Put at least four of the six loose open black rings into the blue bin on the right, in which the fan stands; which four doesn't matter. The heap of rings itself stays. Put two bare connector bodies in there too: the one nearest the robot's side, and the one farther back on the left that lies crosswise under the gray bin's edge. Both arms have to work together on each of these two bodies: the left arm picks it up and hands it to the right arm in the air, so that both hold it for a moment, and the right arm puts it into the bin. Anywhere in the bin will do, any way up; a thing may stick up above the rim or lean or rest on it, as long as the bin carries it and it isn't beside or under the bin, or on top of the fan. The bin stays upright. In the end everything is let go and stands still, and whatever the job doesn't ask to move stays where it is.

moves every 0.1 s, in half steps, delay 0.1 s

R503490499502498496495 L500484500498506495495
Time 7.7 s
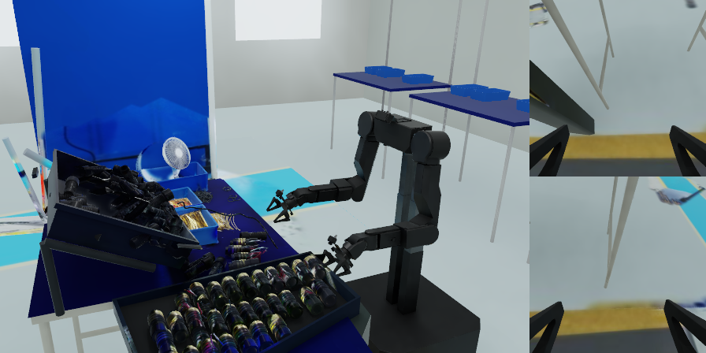C521 R506751779417552479466482592099e613728827 L558752651424552461462514591099e669729689

R507482499505496493495 L499470497498510490495
R510454498506492490490 L494436493493518486490
R512438498510490487490 L491412485488522482490
R505420498512488488490 L487396484485526483490
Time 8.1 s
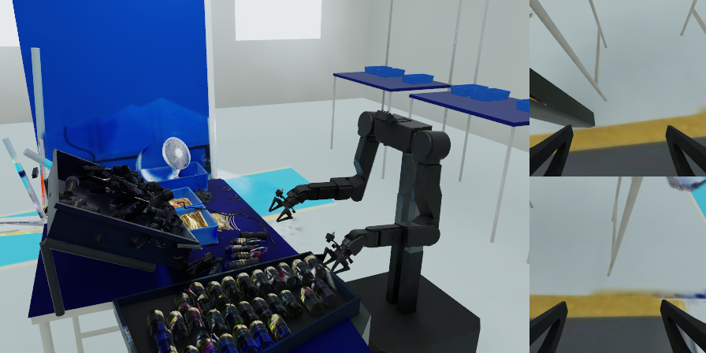C521 R509749779425563479461482590089e612728828 L558748653428562468473518595089e669727684

R508416490510486487490 L487400490487528484490
R507416494512486488490 L489404491486526481490
R511422494512486486490 L491406490487526479490
R509422493512486488490 L489404491488526482490
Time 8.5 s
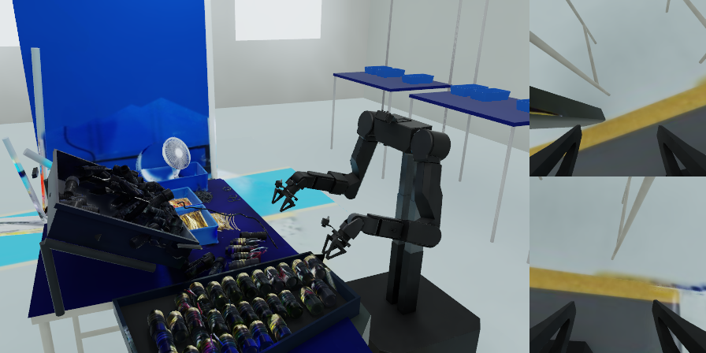C521 R513737778438576479450482584074e605725831 L557732653434572479497526597072e664720670

R509422493510486487490 L490406487486524481490
R510426496511488485490 L491410490487526479490
R508426497512488486490 L491412490487526479490
R511428494511486483490e340318652 L493416486487524479490e460412419
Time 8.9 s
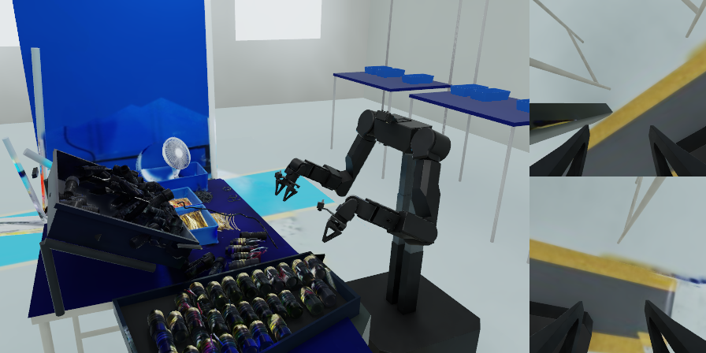C521 R517726778451585481441484579060e596721831 L556718653442580486519529594058e656712659

R509430521529482488490e340278642 L493422484488522478494e473372392
R508430516526484489490 L500424474483522473500
R521438491518482483490 L501422472483522473500
R521442496518484483490e429344510 L498424480485522474500e472316426
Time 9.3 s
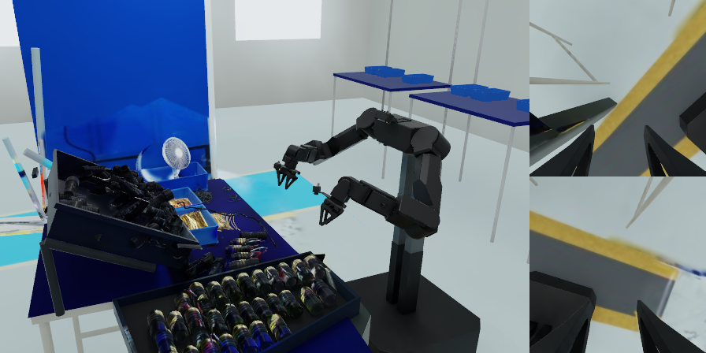C521 R521711776470594484430490571043e566681855 L554699655454589494545529584048e647684638

R512436507517488485490 L498428478483522473500
R512436507517488485490 L497428475483522473500
R514442503516488483492e469366487 L496426479486522475500
R508442506515490485500 L497424475486520477500
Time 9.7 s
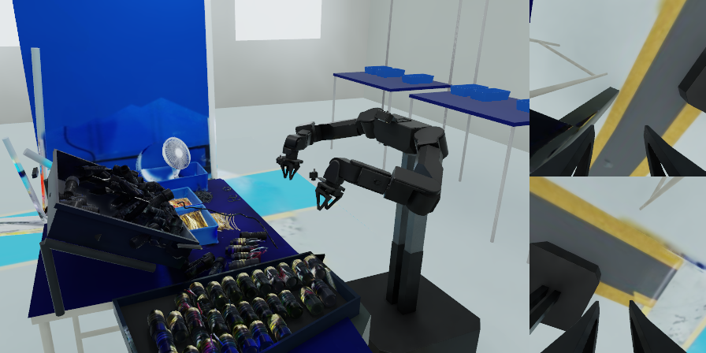C521 R527699775488599491421496562028e555653854 L553685655470595495567524570048e640651629

R502442512514492486500 L499426471486516477500e470344520
R501462509512496487500e493412484 L497442475489512480500e472376525
R493470508509498495500e497432486 L493456480488508487500
R494488504 L493482495495504491500
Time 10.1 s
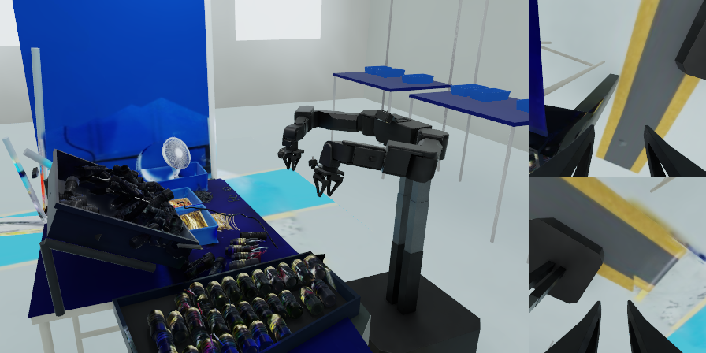C521 R530689776500600499417500556026e553634852 L554671652483598491579519558048e635624632

R494498500 L495498496e493480508
R496504498 L499496497
R497502497 L499492497
R497502497 L498494499
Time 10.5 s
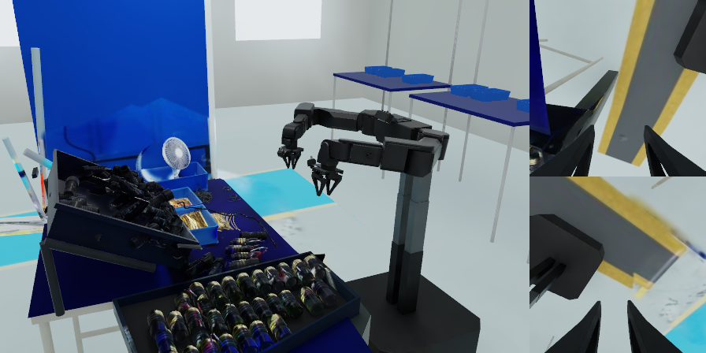C521 R530688776501600500417501556026e553630851 L553670651486599490580517557048e633621634

R497502497 L498494499
R496502498 L498494499
L497496501
hold
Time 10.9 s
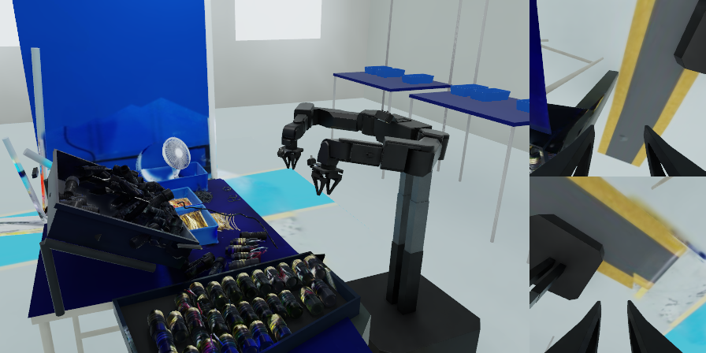C521 R530688776501600500417501556026e553630851 L553670651486599490580517558048e633621634

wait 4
B505500500
B510500500
B515500500
B519500500
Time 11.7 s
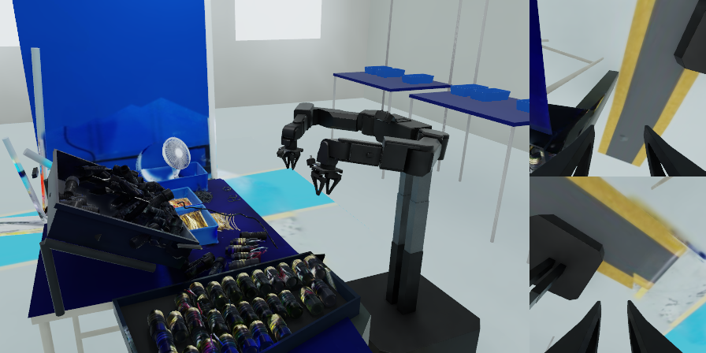C521 R529688776501600500417501556026e552630850 L552670651486599490580517557048e632620633

B521500500
B521500500
B521500500
B520500500
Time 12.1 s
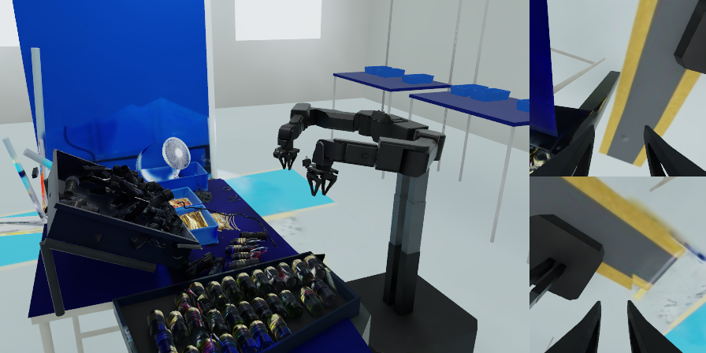C521 R525688774501600500417501556026e548630849 L548670649486599490580517557048e627620632

B520500500
B520501500
B520501500
B520501500
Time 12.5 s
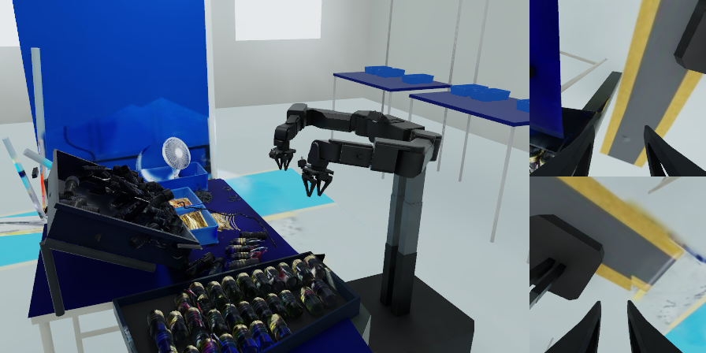C521 R520688772501600500417500556026e543630847 L544670648486599490580517557048e623620630

B520501500
B520501500
B521501500
B521501500
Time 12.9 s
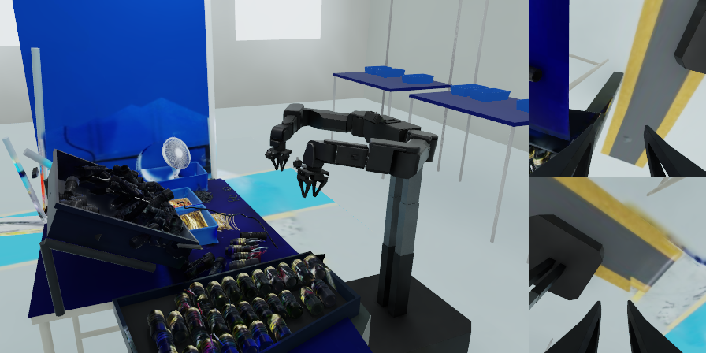C521 R516688770501600500417500556026e539630845 L540670646486599490580517557048e619620628

B521501500
B521501500
B520501500
B520501500
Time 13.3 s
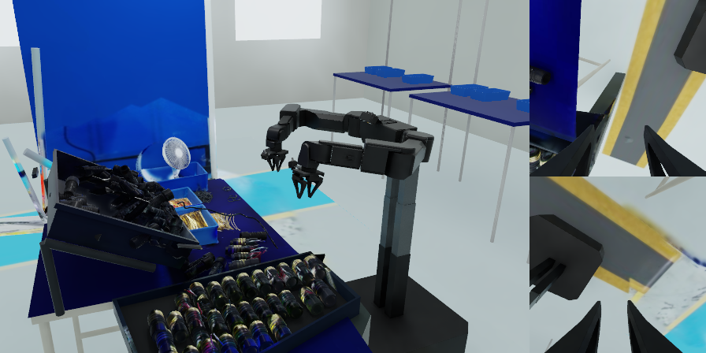C521 R511688768501600500417500556026e534630843 L534670644486599490580517557048e614620626

B520501500
B520501500
B520501500
B520501500
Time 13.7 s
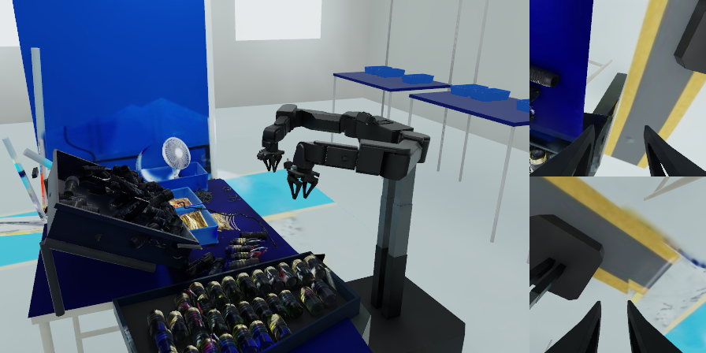C521 R507688766501600500417500556026e530630841 L530670642486599490580517557048e609620624

B520501500
B520501500
B521501500
B521501500
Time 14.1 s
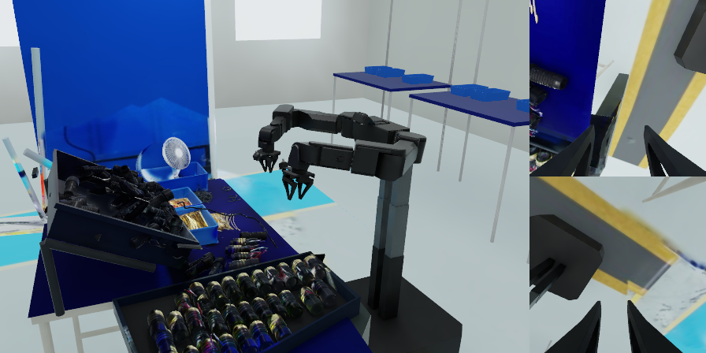C521 R502688765501600500417500556026e525630839 L526670640486599490580517557048e605620622

B521501500
B521501500
B520501500
B520501500
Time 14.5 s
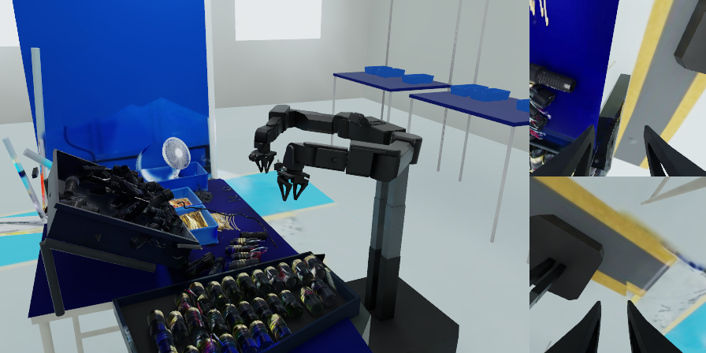C521 R498688763501600500417500556026e521630837 L521670638486599490580517557048e600620620

B520501500
B520501500
B520501500
B520501500
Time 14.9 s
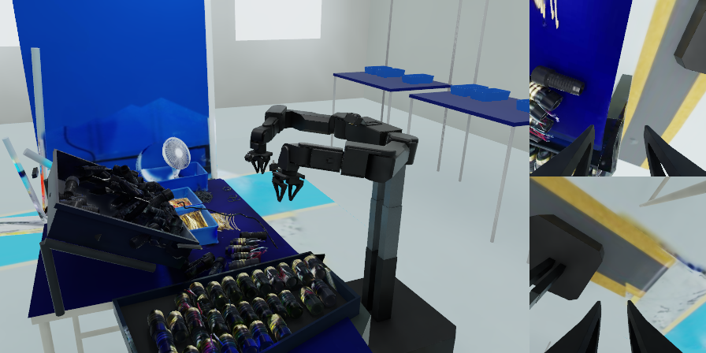C521 R493688761501600500417500556026e516630836 L517670636486599490580517557048e596620619

B520501500
B521501500
B521501500
B521501500
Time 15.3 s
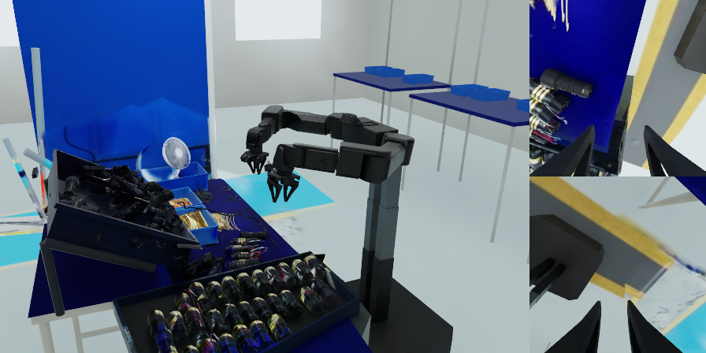C521 R489688759501600500417500556026e512630834 L512670634486599490580517557048e592620617

B521501500
B520501500
B520502500
B520502500
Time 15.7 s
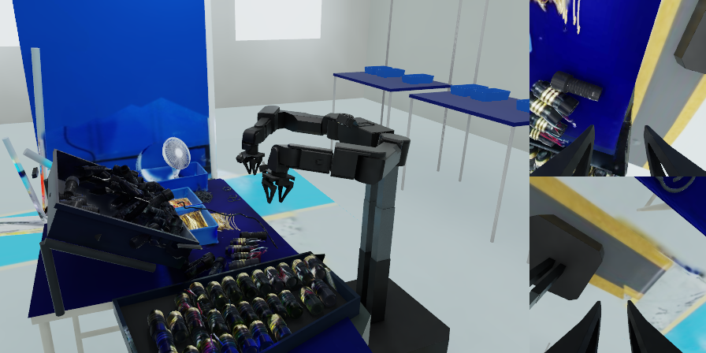C521 R484688757501600500417500556026e507630832 L508670633486599490580517557048e587620615

B520502500
B521501500
B521501500
B521501500
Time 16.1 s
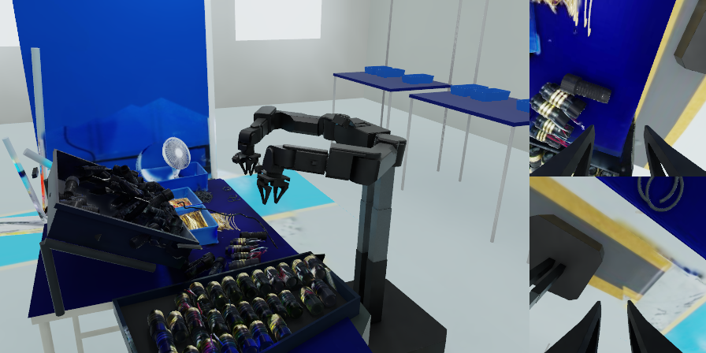C521 R480688755501600500417500556026e503630830 L504670631486599490580517557048e583620613

B520501500
B520501500
B520501500
B520501500
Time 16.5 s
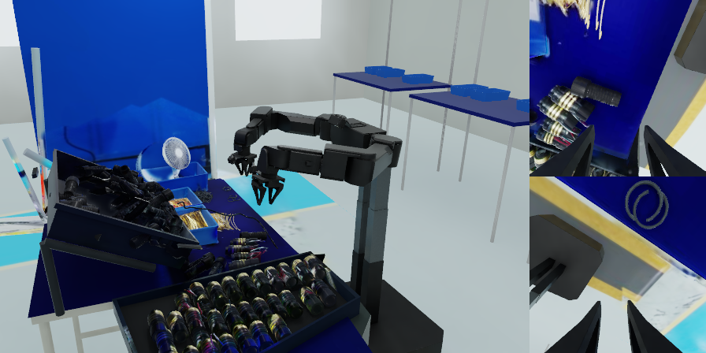C521 R475688753500600500417500556026e498630828 L499670629486599490580517557048e578620611

B520501500
B520501500
B520501500
B520501500
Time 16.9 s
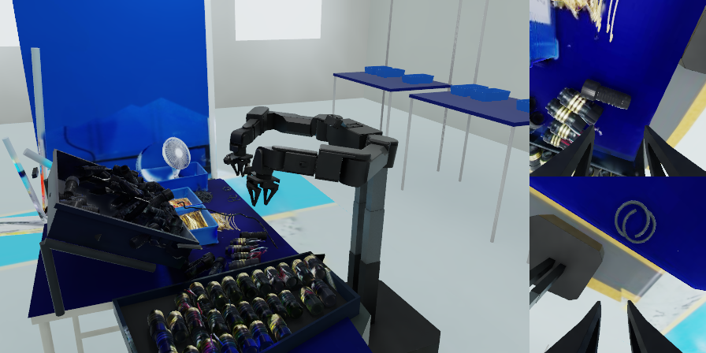C521 R471688751501600500417500556026e494630826 L494670627486599490580517557048e574620609

B521501500
B521501500
B521501500
B521501500
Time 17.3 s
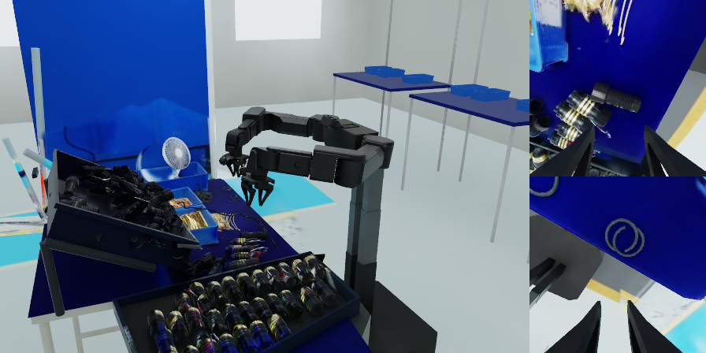C521 R467688750501600500417500556026e490630824 L490670625486599490580517557048e570620607

B520501500
B520501500
B520501500
B520501500
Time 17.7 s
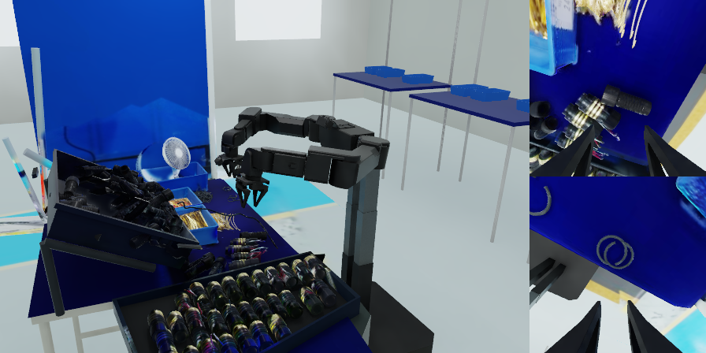C521 R462688748501600500417500556026e485630822 L486670623486599490580517557048e565620605

B520501500
B515501500
B511501500
B506501500
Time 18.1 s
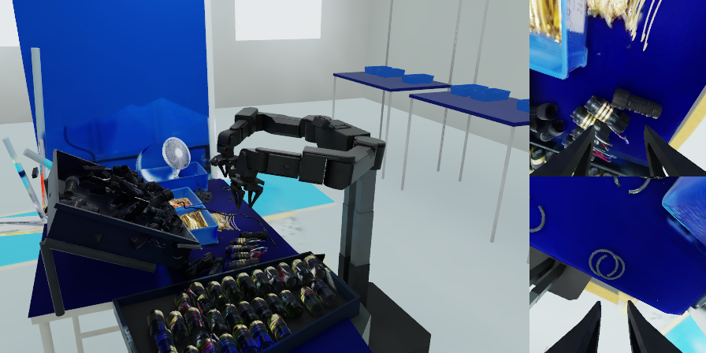C521 R458688746500600500417500556026e481630821 L481670621486599490580517557048e561620604

hold
hold
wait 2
R491508490
R483516484
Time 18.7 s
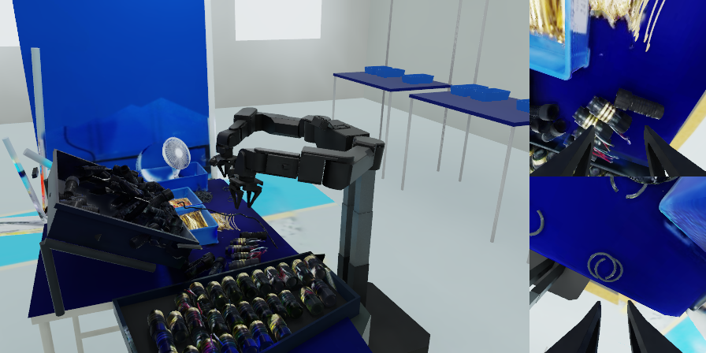C521 R457688745500600500417500556026e480630820 L480670621486599490580517557048e560620603

R481520483
R492518494e493472480
R496518498e496464483
R492506503
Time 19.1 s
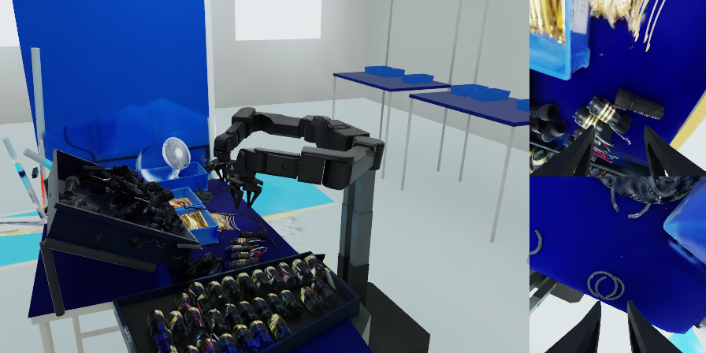C521 R455692742502600499417502556026e478629816 L480670621486599490580517557048e560620603

R493508497
R497514501
R496514500e498472484
R498520499e498468480
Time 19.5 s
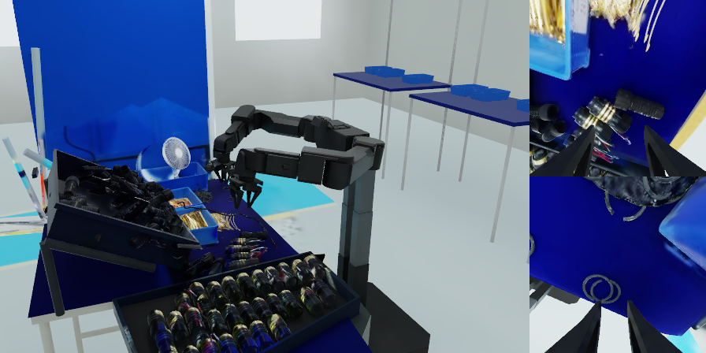C521 R454694742501600499417501556026e478626815 L480670621486599490580517557048e560620603

R494504504
R494496500
R497496501
R498496499
